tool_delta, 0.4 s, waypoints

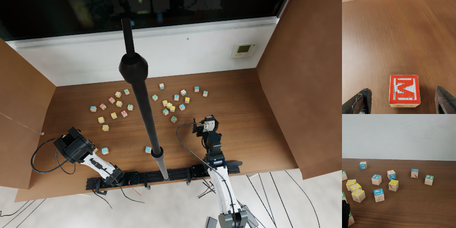R 156 817 445, -15 9 98, 99 1 15, 96. L -640 966 351, -81 56 16, 19 -1 98, 54. Camera 1009, -2 86 51, 100 3 0

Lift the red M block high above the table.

R500500500 L481501511499498503499
